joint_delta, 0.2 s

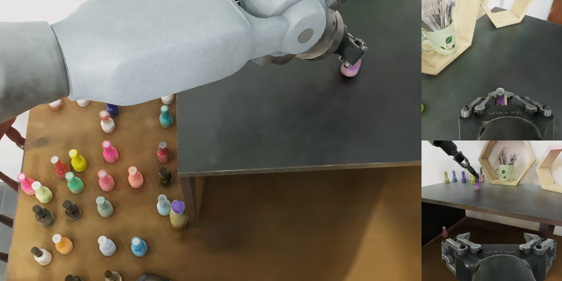R joints -105 67 100 115 30 -26 -72, 297 -469 299, 89 36 -28, 38 -93 1, 102. L joints -48 -88 84 -73 -130 34 -10, 572 -276 371, 38 -58 -72, -83 -55 0, 16. Camera 92 -15 986, 46 -2 -89, -5 -100 0

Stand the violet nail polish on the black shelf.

L501500501499499497499484
